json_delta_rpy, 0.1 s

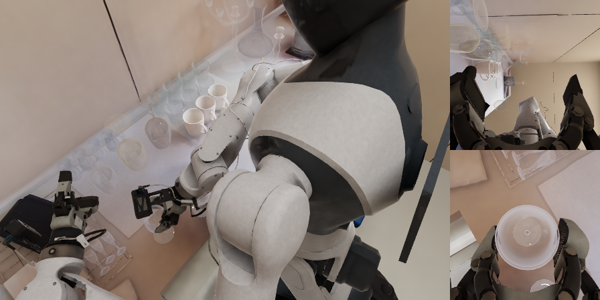R 274 291 117, 36 61 -71, 86 -50 0, 69. L 399 372 287, 74 -67 0, 0 0 100, 98. Camera -59 395 815, 38 -48 -79, -79 -62 0

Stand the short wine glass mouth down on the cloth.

{"right": {"position": {"x": 1.3, "y": 0.1, "z": 5.7}, "rotation": {"roll": 0.1, "pitch": -0.2, "yaw": 0.0}, "grip": 0.38}, "left": {"grip": 0.82}}
